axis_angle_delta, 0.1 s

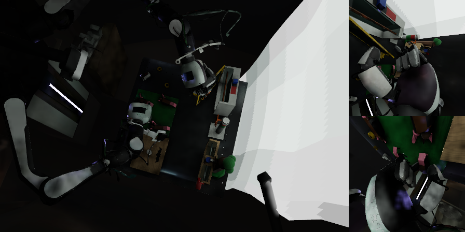R 289 -38 21, -42 -3 -91, 5 -100 1, 23, tips 19 96 72, 20 48 77, 16 74 8, 35 72 0, 52 73 -14. L 544 148 191, 25 9 -96, 38 -92 1, 44, tips 32 -104 70, 30 -33 72, 21 -72 11, 36 -69 -3, 50 -67 -14. Camera 531 -268 1162, -7 25 -97, 97 26 0

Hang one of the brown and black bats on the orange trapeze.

right position: 1.1 0.6 3.1; rotation: 0.52 -0.85 0.13 3.9; gripper: 0.0; thumb: 0.0 0.0 0.0
left position: -0.3 0.0 -2.1; rotation: 0.40 0.81 -0.43 1.0; gripper: 5.0; thumb: 0.0 0.0 0.0; index: 0.0 0.0 0.0
